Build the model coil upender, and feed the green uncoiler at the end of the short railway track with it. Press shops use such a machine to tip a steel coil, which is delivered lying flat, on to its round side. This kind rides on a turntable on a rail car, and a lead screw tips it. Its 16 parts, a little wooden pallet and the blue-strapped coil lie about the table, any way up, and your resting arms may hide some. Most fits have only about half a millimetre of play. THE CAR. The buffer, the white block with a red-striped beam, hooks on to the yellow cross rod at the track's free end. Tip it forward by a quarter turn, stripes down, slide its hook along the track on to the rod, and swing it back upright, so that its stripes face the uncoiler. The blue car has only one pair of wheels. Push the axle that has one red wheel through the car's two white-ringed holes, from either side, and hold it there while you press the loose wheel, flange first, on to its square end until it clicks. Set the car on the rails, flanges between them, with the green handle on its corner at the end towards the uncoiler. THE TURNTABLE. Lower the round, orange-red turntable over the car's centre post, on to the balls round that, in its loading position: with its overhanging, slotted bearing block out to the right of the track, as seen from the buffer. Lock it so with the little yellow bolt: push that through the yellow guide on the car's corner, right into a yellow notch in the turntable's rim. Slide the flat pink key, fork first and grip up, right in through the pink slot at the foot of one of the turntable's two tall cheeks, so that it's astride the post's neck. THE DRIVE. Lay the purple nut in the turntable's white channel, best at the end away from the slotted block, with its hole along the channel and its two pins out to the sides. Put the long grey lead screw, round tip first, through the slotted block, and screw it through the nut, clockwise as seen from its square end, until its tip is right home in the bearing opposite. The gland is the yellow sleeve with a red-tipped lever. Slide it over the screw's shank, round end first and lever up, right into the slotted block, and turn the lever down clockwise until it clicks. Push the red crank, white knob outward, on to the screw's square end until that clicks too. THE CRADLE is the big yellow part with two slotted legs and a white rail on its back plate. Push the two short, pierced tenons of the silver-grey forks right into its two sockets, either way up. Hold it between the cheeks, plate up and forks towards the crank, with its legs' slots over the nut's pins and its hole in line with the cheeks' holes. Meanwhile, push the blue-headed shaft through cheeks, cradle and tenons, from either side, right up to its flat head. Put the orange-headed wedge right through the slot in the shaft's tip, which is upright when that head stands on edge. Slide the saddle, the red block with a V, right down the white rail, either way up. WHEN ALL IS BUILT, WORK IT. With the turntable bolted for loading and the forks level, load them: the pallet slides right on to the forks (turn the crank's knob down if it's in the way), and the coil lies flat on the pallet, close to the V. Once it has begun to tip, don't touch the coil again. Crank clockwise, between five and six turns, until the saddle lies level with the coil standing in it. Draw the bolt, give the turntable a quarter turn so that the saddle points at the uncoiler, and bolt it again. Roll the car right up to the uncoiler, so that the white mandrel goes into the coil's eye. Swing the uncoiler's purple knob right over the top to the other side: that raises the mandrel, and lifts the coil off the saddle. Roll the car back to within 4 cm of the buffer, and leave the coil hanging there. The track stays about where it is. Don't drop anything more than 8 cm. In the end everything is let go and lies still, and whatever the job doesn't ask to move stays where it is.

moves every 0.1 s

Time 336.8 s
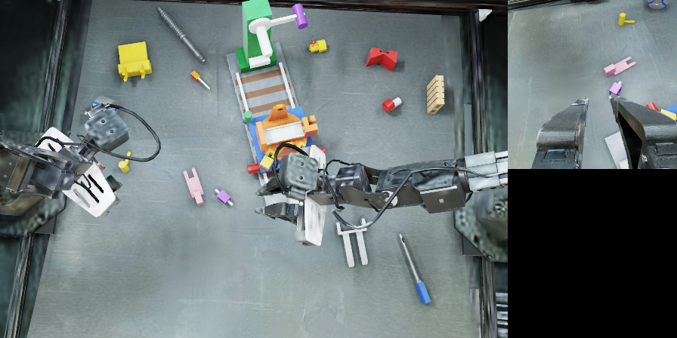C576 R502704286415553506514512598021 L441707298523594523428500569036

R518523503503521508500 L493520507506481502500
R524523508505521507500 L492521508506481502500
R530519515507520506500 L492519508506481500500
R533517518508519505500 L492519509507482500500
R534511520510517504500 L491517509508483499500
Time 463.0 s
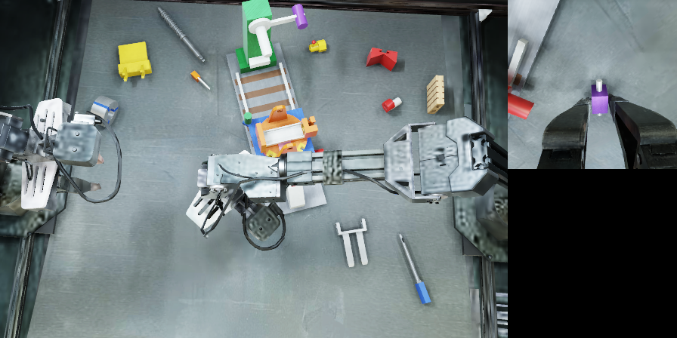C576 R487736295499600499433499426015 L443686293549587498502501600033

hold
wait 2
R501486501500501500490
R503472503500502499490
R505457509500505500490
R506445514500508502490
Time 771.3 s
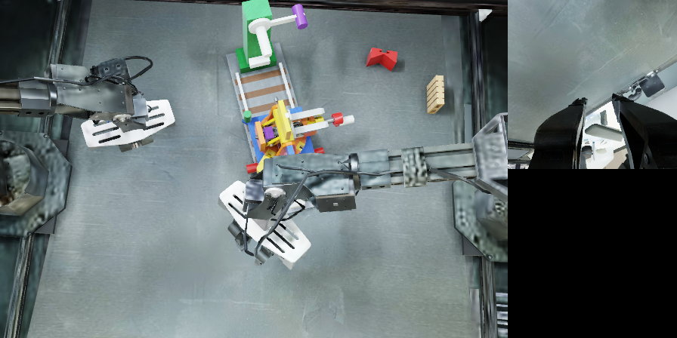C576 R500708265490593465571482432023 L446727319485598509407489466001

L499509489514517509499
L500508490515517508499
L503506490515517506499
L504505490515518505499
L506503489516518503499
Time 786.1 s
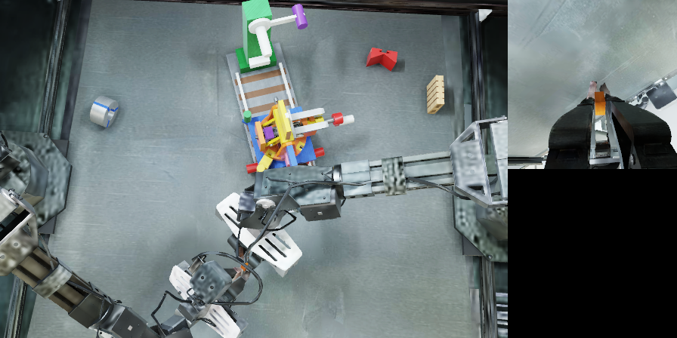C576 R498719262492592463571479432009 L500725260562556555427517566003

L499500500500500500515
L500500500500500500512
hold
hold
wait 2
L493494494
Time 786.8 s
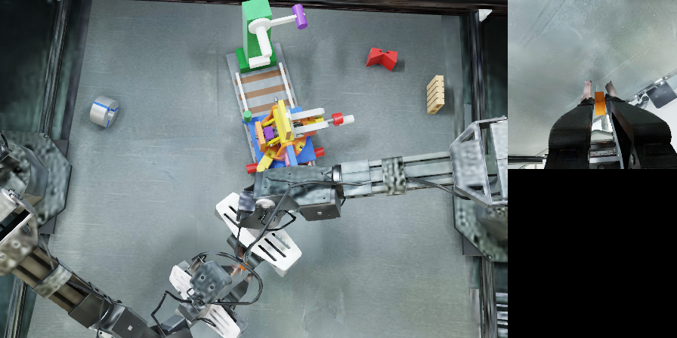C576 R498719262491592463571479432009 L499725260562556555427517566015

L487489489
L482484484
L481481481
L486486487
L493492494
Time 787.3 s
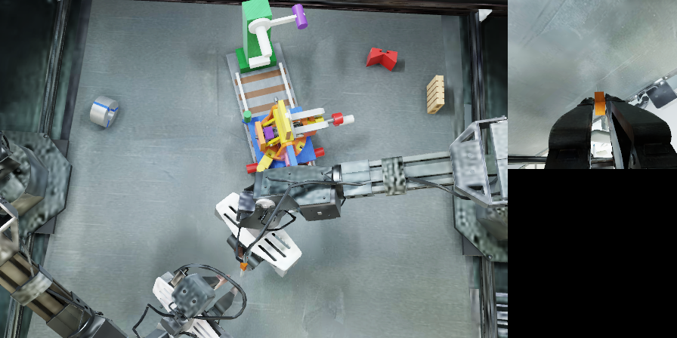C576 R498719262491592463571479432009 L494721255562555555427517566015

L498495498
L499497499
L499497499
L499498499
L499498499
L499498499
L499498499
L499498500
L499498499
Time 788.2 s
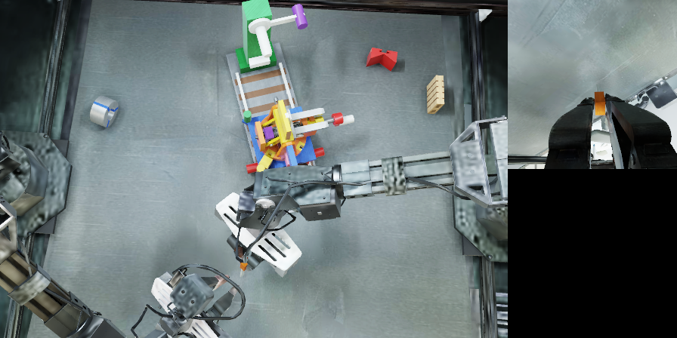C576 R498719262491592463571479432009 L493720255562556555427517566015

hold
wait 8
R499487502500499501492 L494490502500500502500
R498473505501498502492 L488480505501500504500
R496467514503494503492 L483470513501499506500
R494463521504491505492 L481468520501499509500
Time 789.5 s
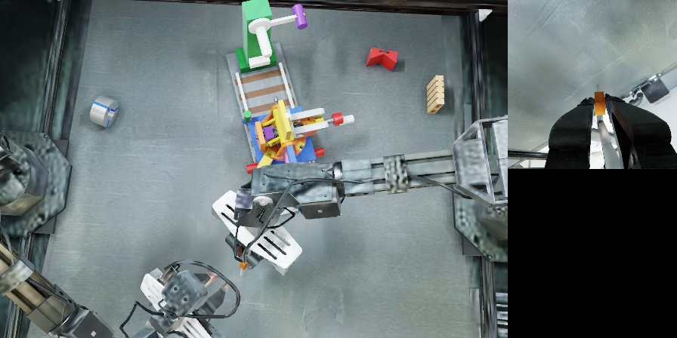C576 R498713263493593464574480436009 L489712257560558555427512567015

R494467529505489506492 L481469526501499510500
R494472535506489507492 L482472529500499510500
R494476532506490506492 L484476528500499509500
R495478533506489506492 L482479527499500509500
R496479534506487506492 L480479527499501510500
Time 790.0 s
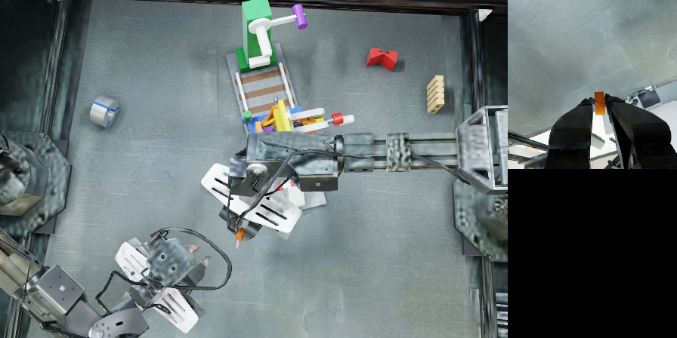C576 R496705275493595469586491450009 L481699267552566554427501569015

R497481535506488505492 L480481527499501509500
R498481538507489504492 L479482527499501509500
R499482539507488504492 L476483526498502510500
R500485538507488504492 L476485525498502510500
R501485539507488503492 L475486524498504510500
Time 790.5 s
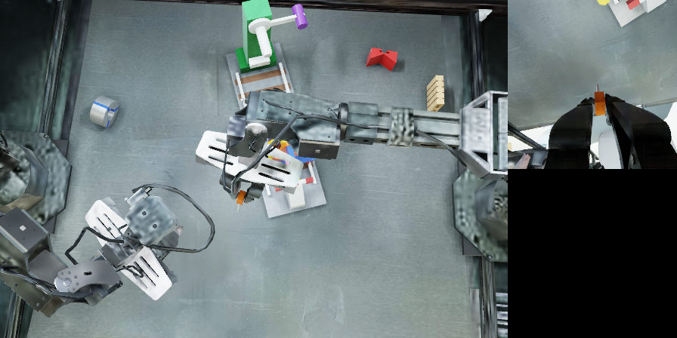C576 R496697289492597477595500469009 L471689277546574549432493573015

R502484540507488502492 L473487524498505510500
R503485539507489502492 L473489522497505510500
R505486541507489501492 L474492520497506510500
R507484543508488501492 L474494519496507510500
R508484542508488501492 L476496517496507509500
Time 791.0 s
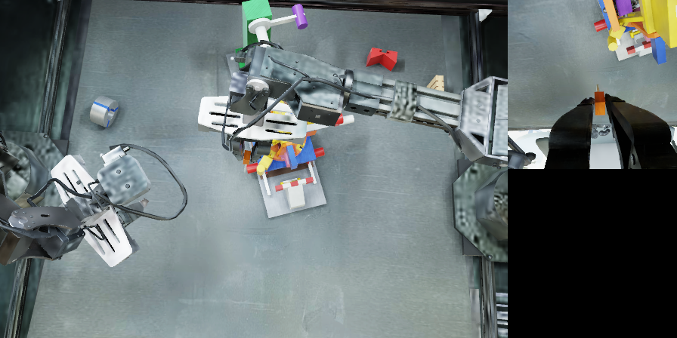C576 R498691304494599485599504489009 L459682286541583539444489582015

R509484541507488500492 L479501514496508508500
R510483542507488500492 L483505512496509507500
R512484542507489499492 L485507510496510507500
R514485543507489499492 L488509509496511507500
R516485543507489498492 L490510508495512506500
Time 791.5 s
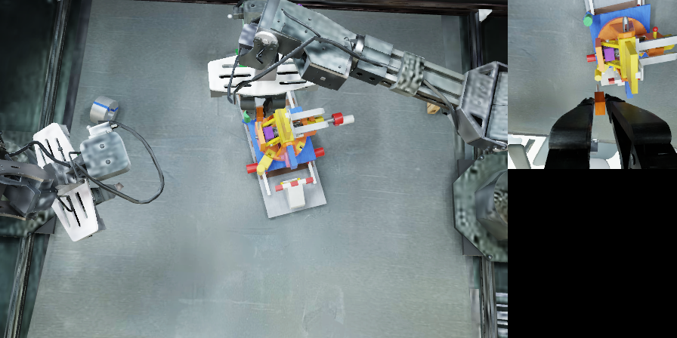C576 R503684320498600493599503510009 L450682291539588527461490591015

R514488537506491498492 L493511507496510505500
R514494535506492498492 L492511506495512503500
R514501532506492498492 L491511504495514502500
R510502523504495499492 L495509503496509501500
R508509517503497499492 L497509502496509500500
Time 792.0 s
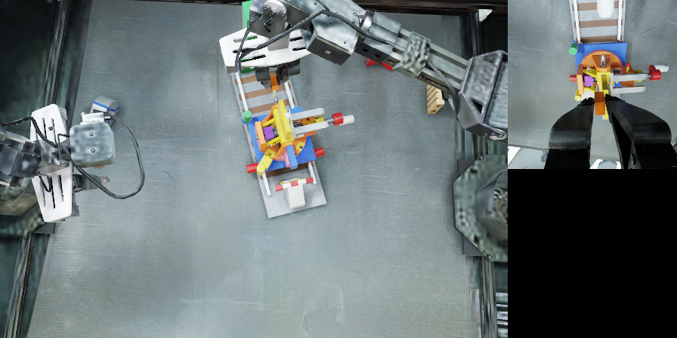C576 R508684331501600499597499522009 L446683293542590513480496598015

R506513511 L497508501497510500500
R505513509 L497508502497510500500
R505505508 L500508500498506500500
R505502507 L501507500498504500500
R504503506 L502506499498504499500
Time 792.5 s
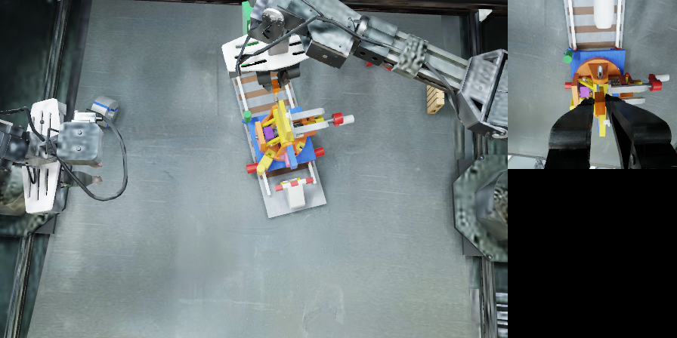C576 R509690332502600500597498524009 L443684294547588504494499600015

R504503505 L502506501499504499500
R504503505 L503506501499504499500
R504502505 L503506500499503500500
R504502505 L502506500499503500500
R504500505 L502506500499503500500
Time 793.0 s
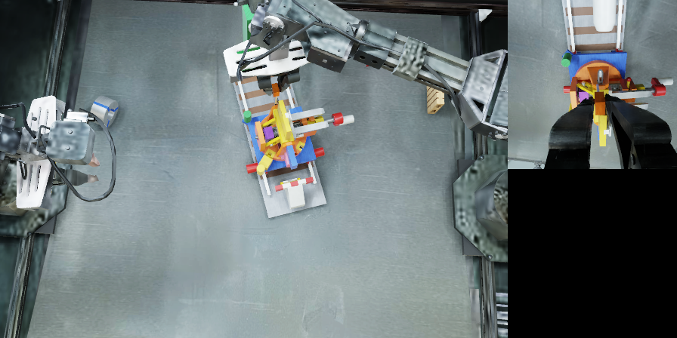C576 R509694332502600500597498524009 L442684294551586499502500600015

R503498505 L503506500
R504495506 L504506500
R503493505 L505506499499499503500
R503493505 L505506500499499503500
R503494505 L505506500
